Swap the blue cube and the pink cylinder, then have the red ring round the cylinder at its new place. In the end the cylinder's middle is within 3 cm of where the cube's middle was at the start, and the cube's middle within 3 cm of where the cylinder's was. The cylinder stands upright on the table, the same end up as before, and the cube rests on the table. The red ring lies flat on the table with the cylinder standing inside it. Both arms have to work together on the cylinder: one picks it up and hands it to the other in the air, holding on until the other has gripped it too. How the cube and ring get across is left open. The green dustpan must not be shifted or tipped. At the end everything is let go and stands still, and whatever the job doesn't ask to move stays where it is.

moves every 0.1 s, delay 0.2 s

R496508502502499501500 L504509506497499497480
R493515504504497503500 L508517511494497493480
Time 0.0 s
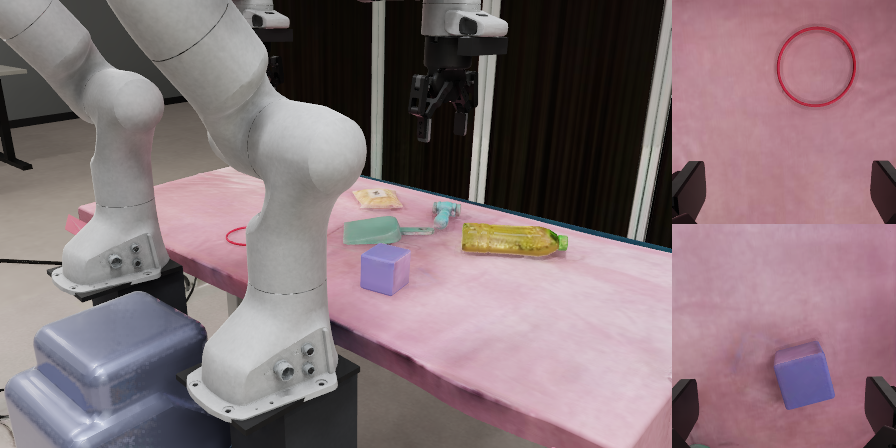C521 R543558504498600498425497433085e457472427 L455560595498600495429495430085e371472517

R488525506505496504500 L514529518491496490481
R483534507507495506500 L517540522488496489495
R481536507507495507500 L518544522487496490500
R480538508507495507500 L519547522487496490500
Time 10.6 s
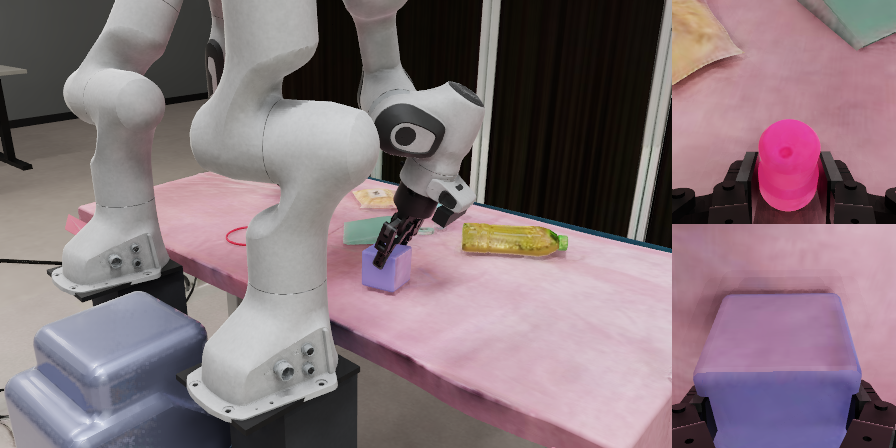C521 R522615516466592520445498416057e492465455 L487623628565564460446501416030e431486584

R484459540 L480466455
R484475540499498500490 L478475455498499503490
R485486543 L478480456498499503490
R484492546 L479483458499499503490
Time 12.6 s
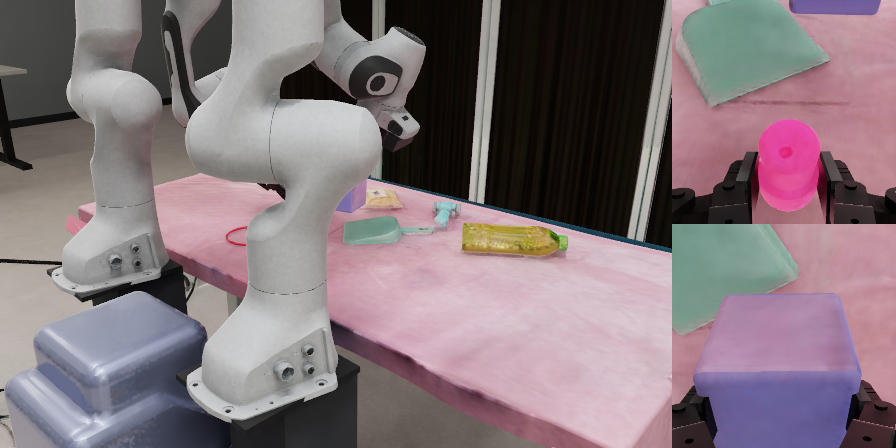C521 R504597571465591521450501413057e489468473 L473610597566564461450499413030e412469563

R491500540 L494491478
R490500542 L494490479
R490501544498500500490 L494491479501499499490
R489500549 L493491478
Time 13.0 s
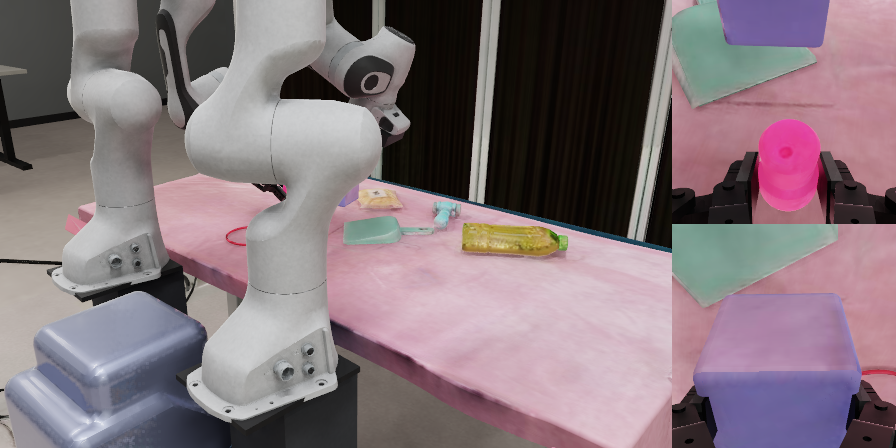C521 R500598582465591521451501413057e489471481 L472610593566565462451498413030e409468560

R491500540 L494492481
R491500541 L494492481502499499490
R491501542 L495492482
R490499547498499500490 L495492480
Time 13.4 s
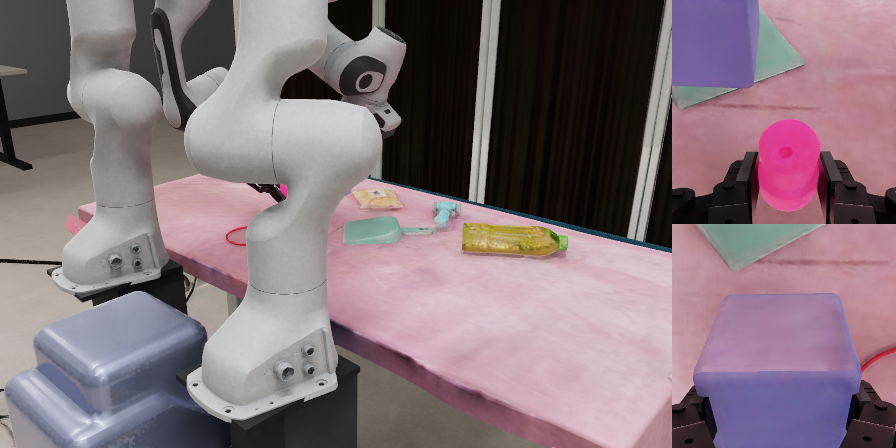C521 R496598593464591522451501413057e489474488 L471610590567564462452498412030e407467559

R493499537 L496492482
R493501539 L496492483501499499490
R493503541497499499490 L495492484
R491504547497499498490 L495493484
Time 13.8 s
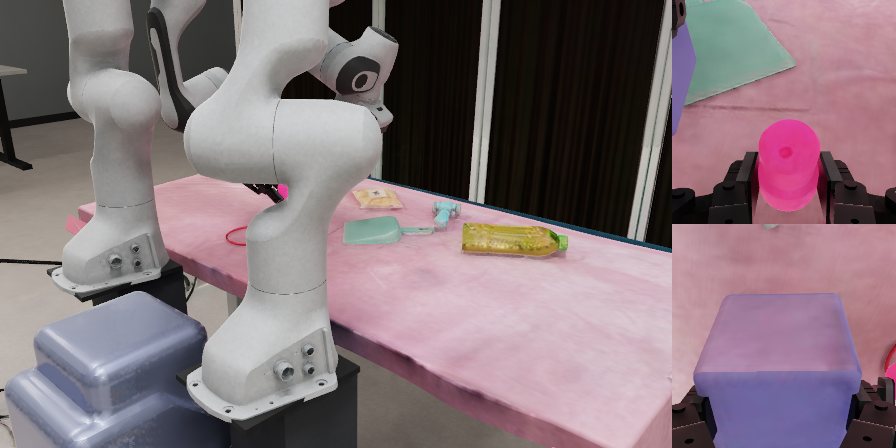C521 R493598604463590522452501412057e489478495 L470609587567564463453499412030e405466557

R493503538497500498490 L496493485
R492509539e506525528 L496493486
R493516539497500499490e506528530 L497493486
R493519541 L497493486
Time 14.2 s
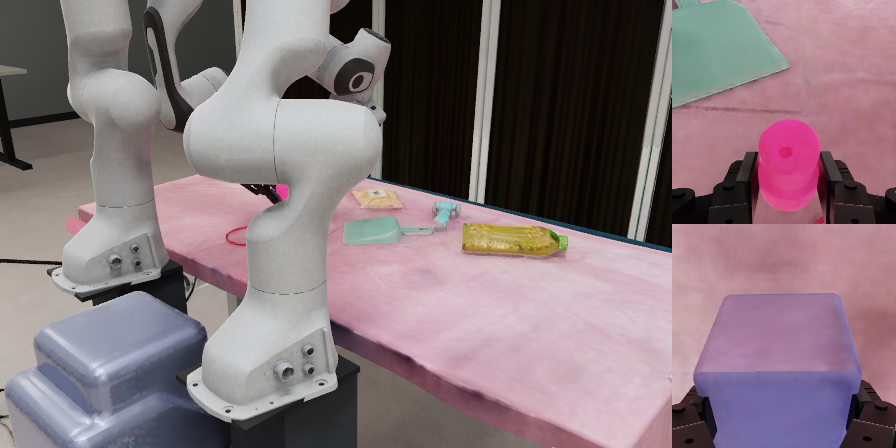C521 R489600614463591521453501412057e489483502 L469609585567564464453499411030e404466556

R498515534 L497494487
R501519527498500499490 L497494488
R503520519 L497494489
R503519514 L497494490
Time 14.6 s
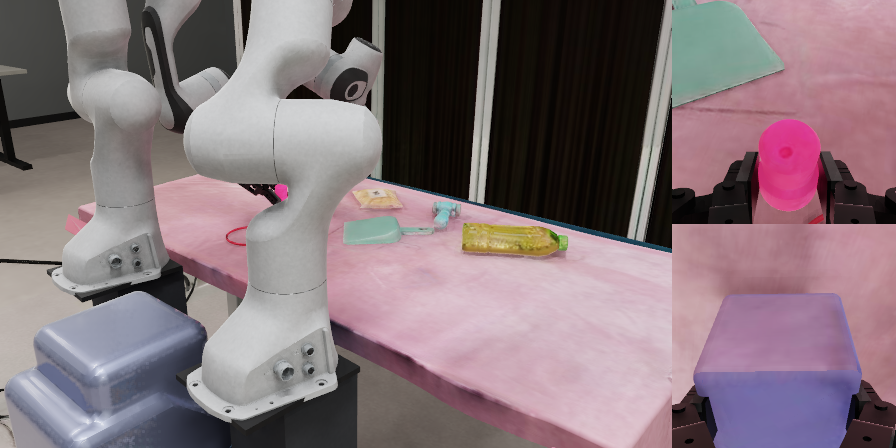C521 R486606623463591520453500412057e489490509 L468609584568564464454499411030e403466555

R502516513 L498494490
R503513513500499498490 L498494490
R503506512 L498494490
R504504510 L498494490
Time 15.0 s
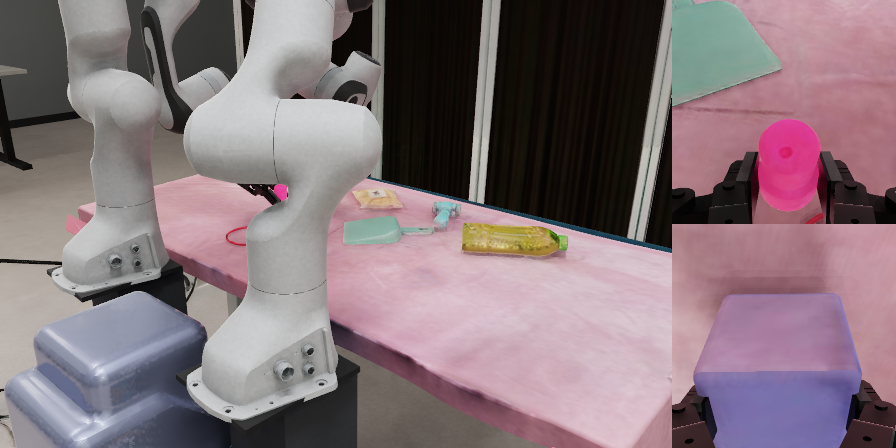C521 R485613625462591518453499412057e489495514 L468609584568564464454499411030e403466554

R504503509 L498494490
R505503508 L498493492
R505504508 L499494495
R505505508 L500495499
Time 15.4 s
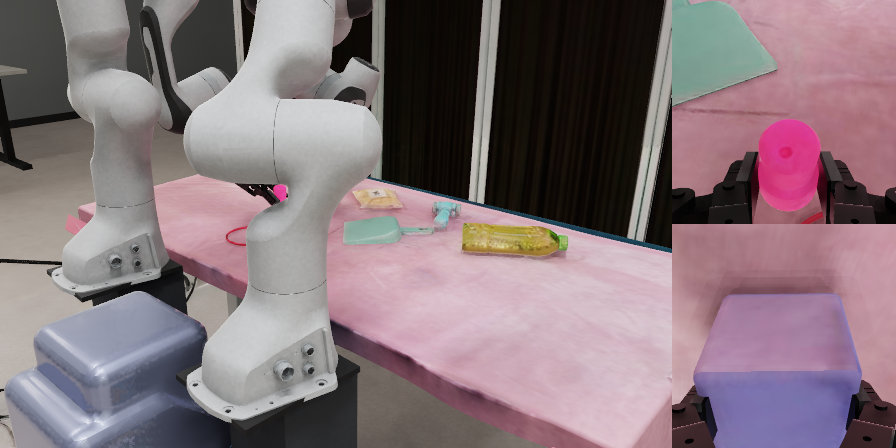C521 R485616626463591518453499412057e489498516 L468609582567564464453499412030e402465553

R505504508 L500497501
R505501508
R505499508
R505498508
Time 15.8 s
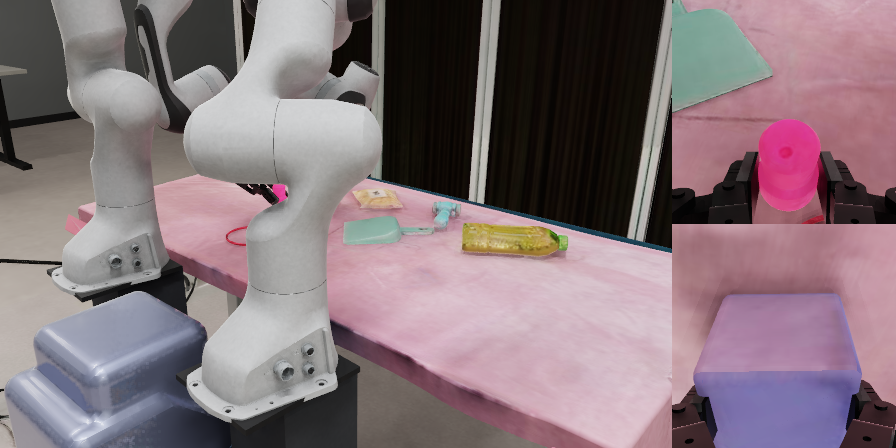C521 R485618626463591518453499412057e490499516 L468607581568564464453501412030e399465551

R505497508
R504498507
R503499505
R502499503
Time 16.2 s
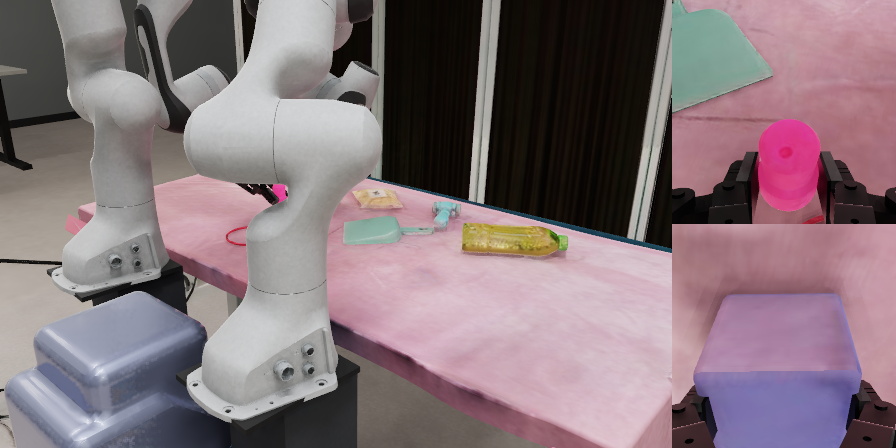C521 R486618627463591519454500411057e490499517 L468607581568564464453501412030e399465551

R502499502
R502499501
R502499501
hold
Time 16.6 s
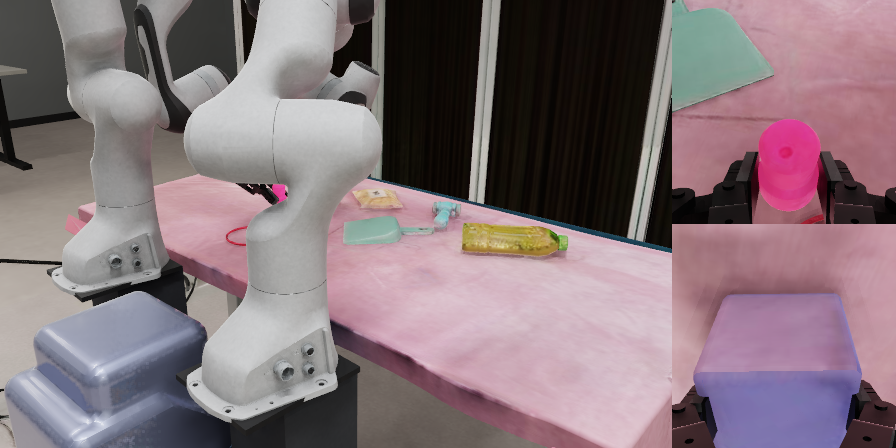C521 R486618627464591519454500411057e490500517 L468607581568564465453500412030e399465551

hold
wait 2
R500499500499501500526
R500499500499501500525
R500500500499501501526
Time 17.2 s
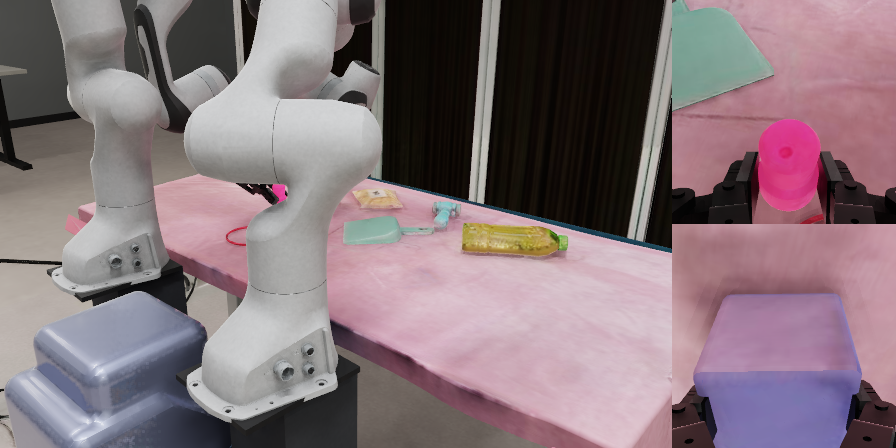C521 R486618628464591519454500411058e491500517 L468607581568564465454500411030e399465551

R499500500499501501520
R499500500499501501508
hold
hold
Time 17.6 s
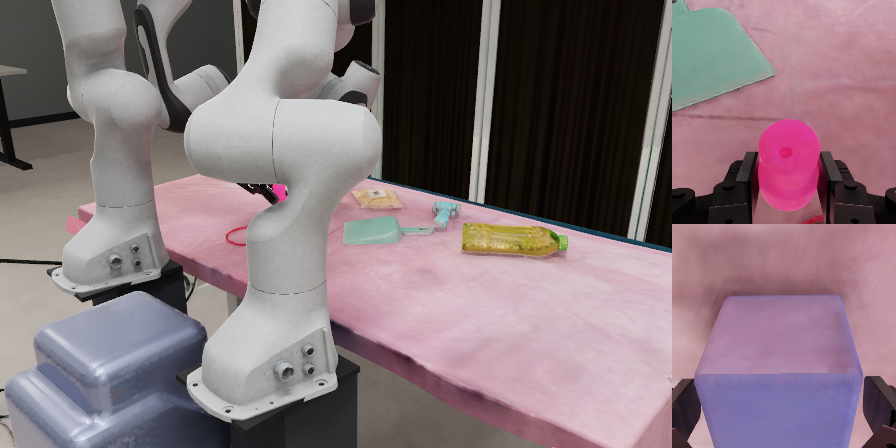C521 R487618628464591519454500411083e491500517 L468607581568564465454500411030e399465551

R499498499
R499498499
R499499499
R499499499
R499499499
R499487499
R499476498
R499456496500501501500
R499438492500500502500
R496430474501500503500
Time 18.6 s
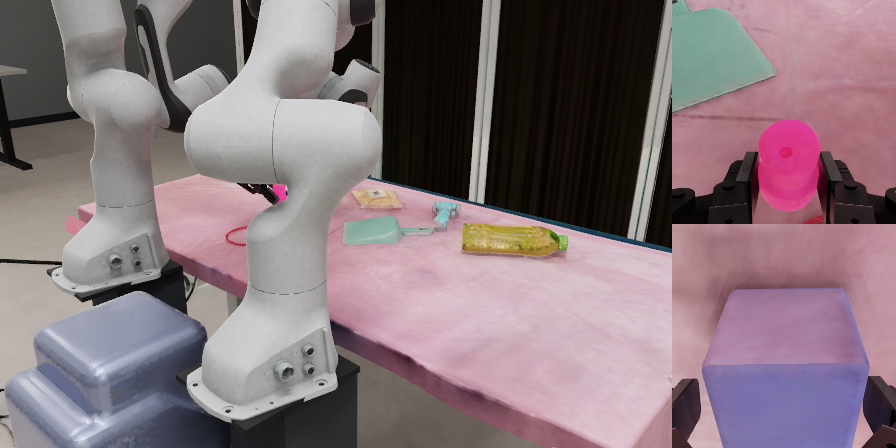C521 R486616629463591519454500411083e491499516 L468607582568564465454500411030e399465551

R494429457501500504500
R493445442501501504500
R490461433500501505500
R487474431501501505500
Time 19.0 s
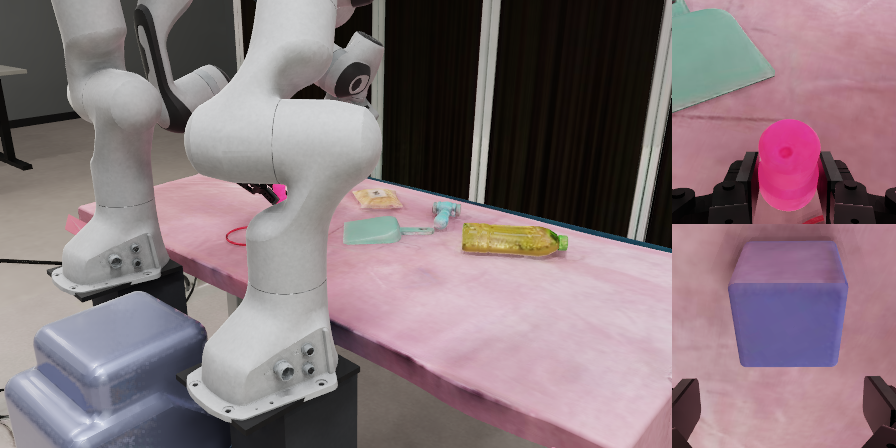C521 R486599628461590521454501411083e491491510 L468607581568564464453500411030e399465551

R487483431501500505500
R488487433503500505500
R489488435503500504500
R489489436504500504500
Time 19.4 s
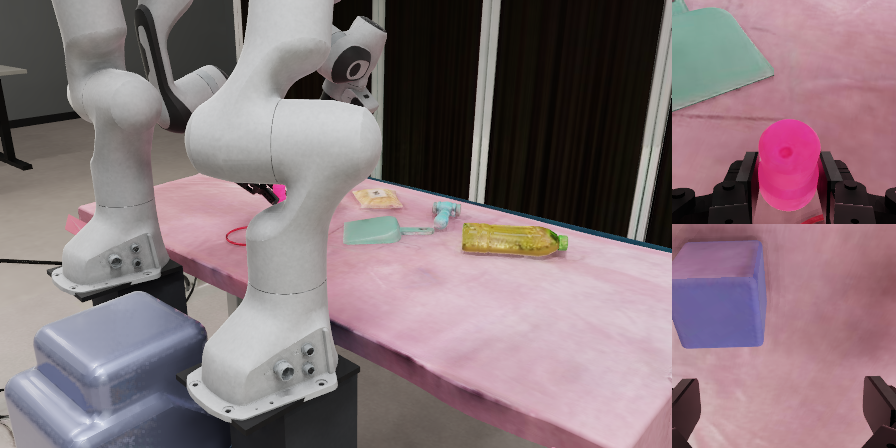C521 R483591613458588521454499411083e490480498 L468608581568564464453500412030e400465551

R488489435504500504500
R488489436504500504500
R486495437504501503500
R483500438505501503500
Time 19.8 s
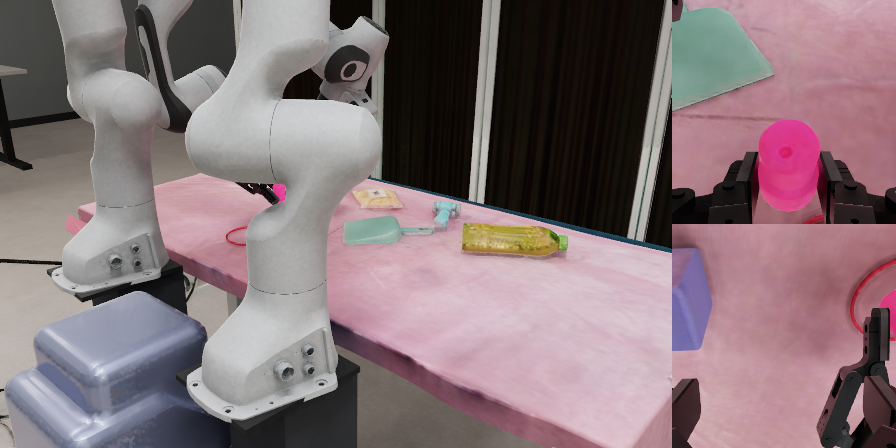C521 R480590599454586521454498411083e488474488 L468608581568564464453500412030e400465551

R482504441505501503500
R481511455504501503500
R483515470503501502500
R485517483503501501500
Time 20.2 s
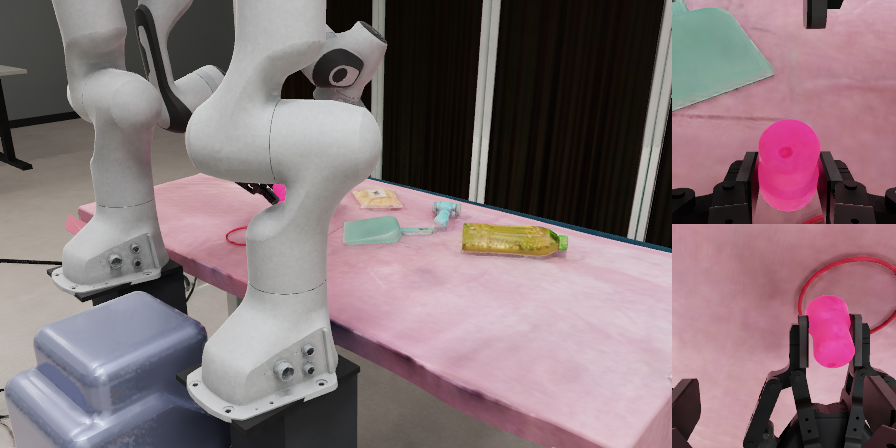C521 R476591586450584523454498411083e486470479 L468608581568564464453500412030e400465551

R487516490503501501500
R489516493
R493514494
R496515494
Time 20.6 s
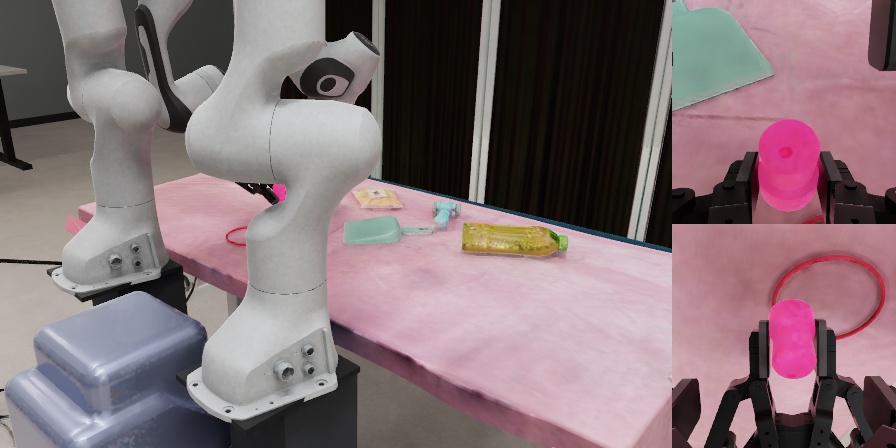C521 R471594582449582525454498411083e485469477 L468608581568564464453500412030e400465551

R496514495
R496514496
R495514497
R494514498
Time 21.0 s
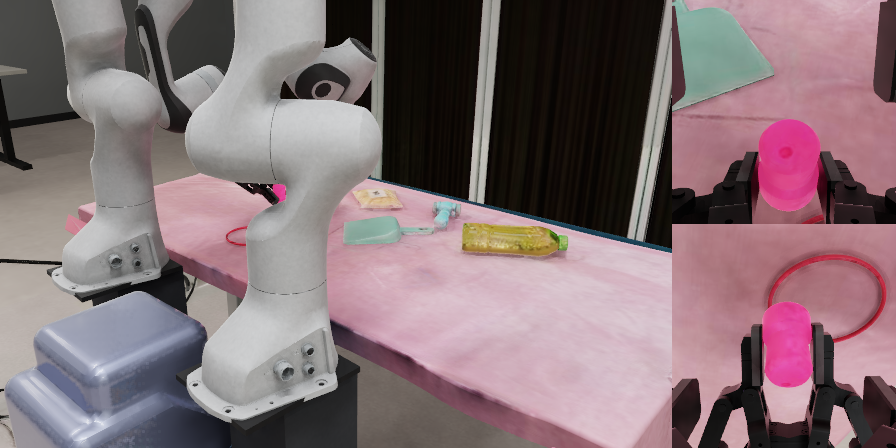C521 R469597582449582525454498411083e485470479 L468608581568564464453500412030e400465551

R495512498
R497509498
R499507499
R500505499
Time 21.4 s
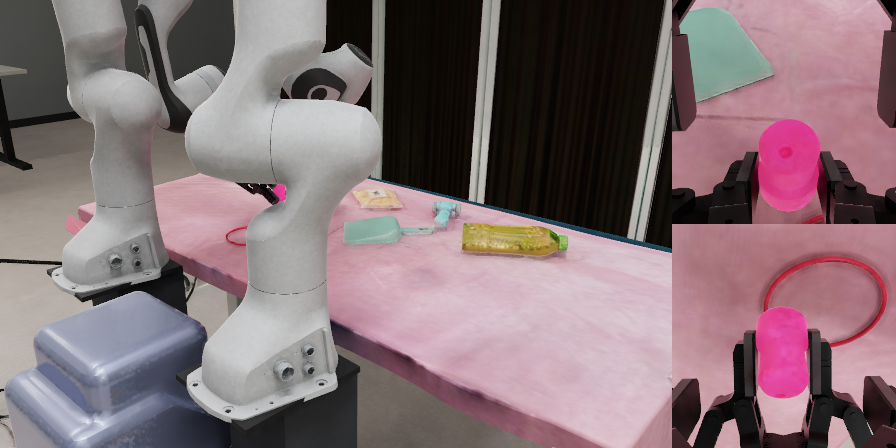C521 R468599581449582525454498411083e485470481 L468608581568564464453500412030e400465551

R500505499
R500505498
R500505498
R500505498
R500505498
R500505498
R500505498
R501505497
R501504496
